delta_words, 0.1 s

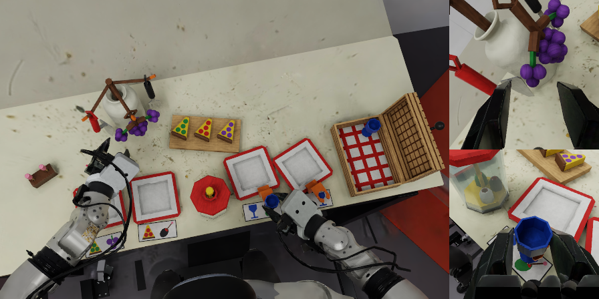R 97 869 147, -68 51 53, 61 1 79, 30. L -220 825 250, 12 41 91, 70 61 -37, 39. Camera 935, 0 96 29, 100 0 0

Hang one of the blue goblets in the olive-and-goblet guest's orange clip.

R right 2 down 7 away 4 cw 1 close 5 L right 0 tipaway 0 open 3
